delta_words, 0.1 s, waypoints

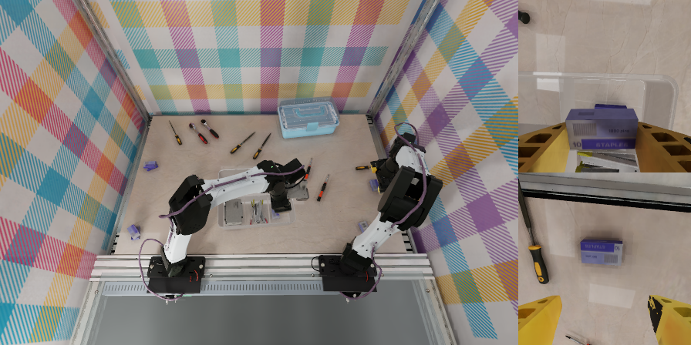R 473 870 478, 4 99 12, 11 12 -99, 73. L 85 848 378, 24 97 8, 11 5 -99, 50. Camera 950, 0 86 51, 100 1 0

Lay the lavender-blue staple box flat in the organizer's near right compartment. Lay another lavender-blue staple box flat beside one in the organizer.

R right 11 up 7 away 8 tipaway 2 cw 2 tipright 2 open 1 L tipaway 0 close 10
